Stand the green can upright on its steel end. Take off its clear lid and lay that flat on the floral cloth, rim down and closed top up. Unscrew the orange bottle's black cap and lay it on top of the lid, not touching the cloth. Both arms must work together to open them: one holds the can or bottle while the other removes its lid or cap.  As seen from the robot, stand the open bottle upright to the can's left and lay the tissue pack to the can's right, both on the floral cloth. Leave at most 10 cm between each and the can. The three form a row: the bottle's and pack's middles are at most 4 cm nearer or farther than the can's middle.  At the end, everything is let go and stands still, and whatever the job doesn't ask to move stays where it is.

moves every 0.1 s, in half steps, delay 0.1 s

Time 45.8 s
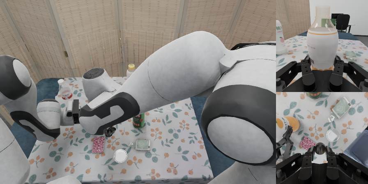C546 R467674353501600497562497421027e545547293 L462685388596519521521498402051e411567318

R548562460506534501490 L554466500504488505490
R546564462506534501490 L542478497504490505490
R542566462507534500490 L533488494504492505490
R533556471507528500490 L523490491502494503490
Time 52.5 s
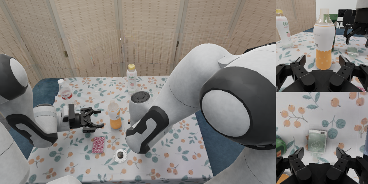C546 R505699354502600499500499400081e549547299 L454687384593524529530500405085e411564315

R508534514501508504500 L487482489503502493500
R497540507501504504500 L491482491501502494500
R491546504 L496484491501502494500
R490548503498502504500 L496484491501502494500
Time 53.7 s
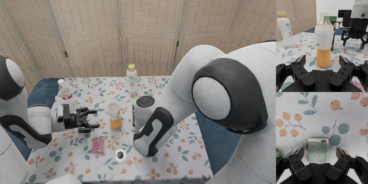C546 R509705354501600500493500400081e549550306 L450685383593523530530500405085e410564313

R485524513 L504488492501502494500
R487524509 L503490493
R491522504 L501494494
R494516499 L499496496
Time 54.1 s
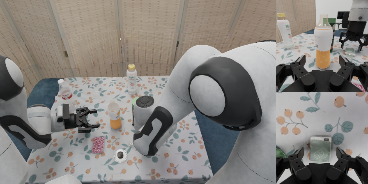C546 R508706356500600501494501400081e549551307 L450684382593522529530500405085e410564313

R499508498
R500498500
R502492499
R503490500
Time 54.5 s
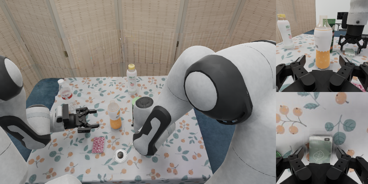C546 R506709356500600499494499400081e548553311 L450684382593521529530500404085e409564313

R503490498
R503490498
R503490498
R503490498
R503490498
R503492498
R504494495
R504498492
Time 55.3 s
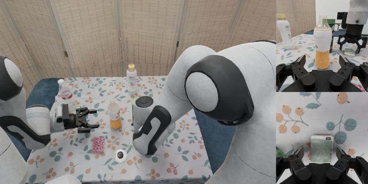C546 R506708357499600500494500400081e548552310 L450684382593521529530500404085e409563313

R504500492
R503500493
hold
hold
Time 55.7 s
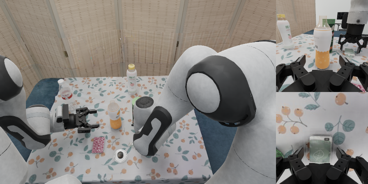C546 R507708356500600500494500400081e548552310 L450684382593521529530500404085e409563313

hold
hold
R501500502500502500460
R501500502500502500460
R501500502500502500460
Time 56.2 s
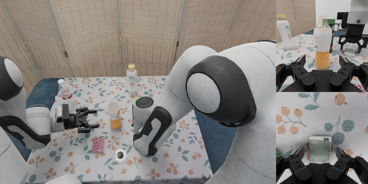C546 R507708356500600500494500400072e548552309 L450684382593521529530500404085e409563313

R501500502500500500460
R501500502500500500460
R500502500500500500460
R500502500500500500460
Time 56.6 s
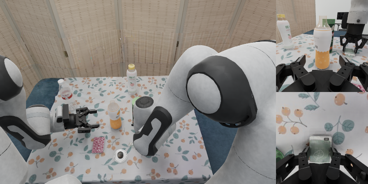C546 R507708356500600500494500400048e548552309 L450684382593521529530500404085e409563313

R500502500500500500460
hold
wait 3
R500480500
R500458500
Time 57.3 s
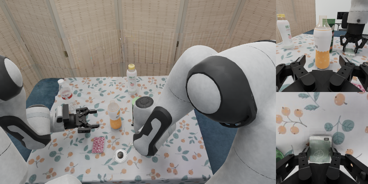C546 R507708356500600500494500400048e548552309 L450684382593521529530500404085e409563313

R513450511500492500490
R528446522500482500490
R554458540501474502490
R572472552501470502490
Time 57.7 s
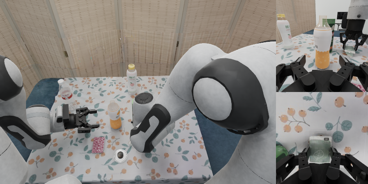C546 R507703357500600500497500400048e550550305 L450684382593521529530500404085e409563313

R562486541501476502490
R562494544498476501490
R559496551498474501490
R561494560498472501490
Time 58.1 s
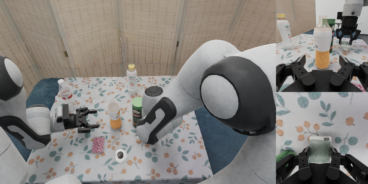C546 R517700364501600500508500400048e553548303 L450684382593521529530500404085e409563313

R564494575498470501490
R563494583498470501490
R561498587497468502490
R549508595498468504490
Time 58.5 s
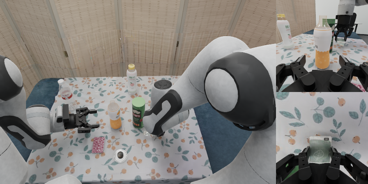C546 R527698373502600501521501402048e556549304 L450684382593521529530500404085e409563313

R536516595496470505490
R521524584496474505490
R510534575495476504490
R503540565495478504490
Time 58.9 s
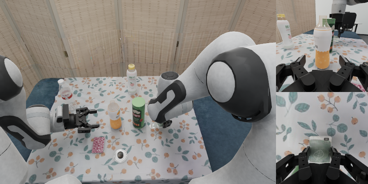C546 R534697383501600502533501405048e559550308 L450684382593521529530500404085e409563313

R501540559497480502490
R500544544497484502490
R502544533497486502490
R500542524497488502490
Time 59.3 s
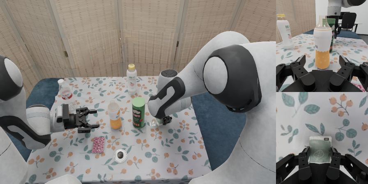C546 R534700389501600501538500408048e560553314 L450684382593521529530500404085e409563313

R500540520498490501490
R500538520500490503490
R498538521500492503490
R495536521502492503490
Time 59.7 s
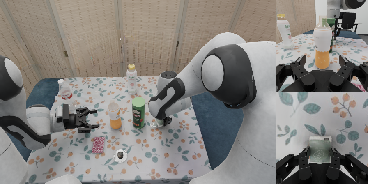C546 R535703389501600499540499408048e560555317 L450684382593521529530500404085e409563313

R495530521502492503490
R495526521502492503490
R495522521501494502490
R495518521501494502490
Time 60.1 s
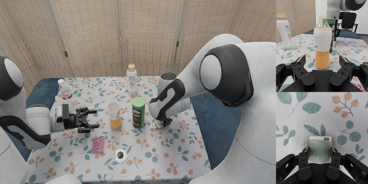C546 R535705389501600499541499409048e560556319 L450684382593521529530500404085e409563313

R495518521502494503490
R494518519501494504490
R496518518
R498516514
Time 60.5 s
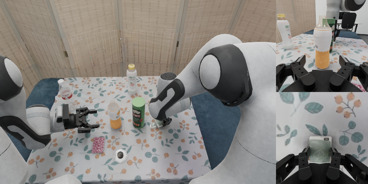C546 R534706391501600500542499409048e560557320 L450684382593521529530500404085e409563313

R501510509
R502504503
R504496499
R502494496
